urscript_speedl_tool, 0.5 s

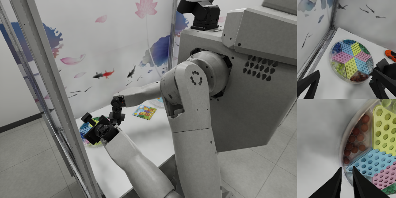R -216 772 801, -12 99 -1, -99 -12 3, 18. L -284 600 609, -60 46 65, 56 -34 76, 88. Camera 830, 0 56 83, 100 0 0

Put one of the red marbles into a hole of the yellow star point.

speedl(in_tool([0.037, 0.040, 0.020, -0.02, 0.12, -1.04]), a=5) # right
rq_move(204) # right
speedl(in_tool([0.000, 0.000, 0.000, 0.00, 0.00, 0.00]), a=5) # left
rq_move(1) # left
